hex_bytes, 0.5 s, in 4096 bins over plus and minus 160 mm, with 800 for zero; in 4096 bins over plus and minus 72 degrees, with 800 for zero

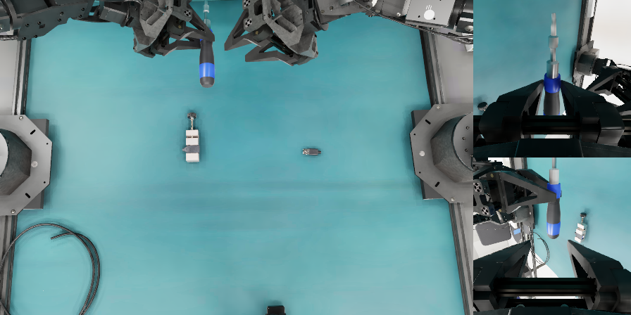R 9 565 291, -79 61 -3, 61 79 3, 50. L -57 615 338, 83 56 2, 56 -83 2, 22. Camera 784, 0 98 20, 100 0 0

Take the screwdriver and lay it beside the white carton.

7F0817AE180081080A380800800800800800800FFF
